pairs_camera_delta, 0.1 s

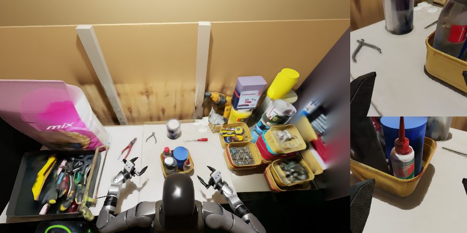R 167 330 912, -64 -41 65, 75 -50 42, 82. L -203 280 941, 62 -41 67, 77 50 -41, 82. Camera 1065, 1 -62 -78

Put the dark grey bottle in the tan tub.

R: position x=+11 y=-3 z=+2 rotation rx=-1.1 ry=+2.0 rz=+0.5 grip=+1 | L: position x=+0 y=+0 z=+0 rotation rx=-0.1 ry=+0.1 rz=+0.0 grip=+1
